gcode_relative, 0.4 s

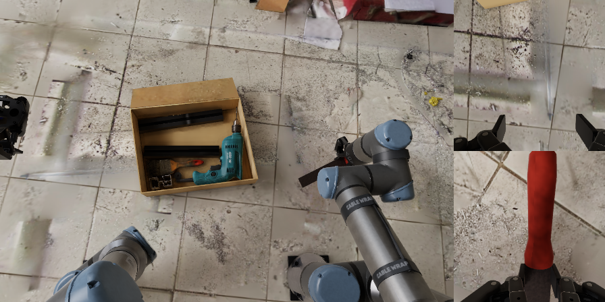R 368 -441 83, -1 0 -100, -90 -43 0, 34. L 400 491 262, 0 0 -100, -100 0 0, 87. Camera 151 2 1069, 25 -6 -97, -1 -100 6

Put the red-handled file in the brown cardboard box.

T1 G91 G1 X4.0 Y19.1 Z24.2 A-0.2 B-0.2 C-4.2 S0.0
T2 G91 G1 X0.0 Y0.0 Z0.0 A0.0 B0.0 C0.0 S87.6
